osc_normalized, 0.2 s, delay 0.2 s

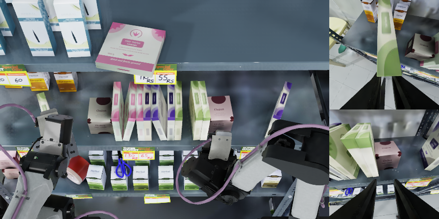R 240 -106 64, 92 -9 -38, -10 -100 -1, 35. L 209 338 143, 67 27 -69, 35 -94 -3, 21. Camera -340 44 1103, 56 0 -83, 0 -100 0

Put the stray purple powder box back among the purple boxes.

[0.021, -0.126, 0.040, 0.016, 0.006, -0.067, -0.02, -0.041, -0.073, 0.022, -0.020, 0.027, -0.015, 0.80]
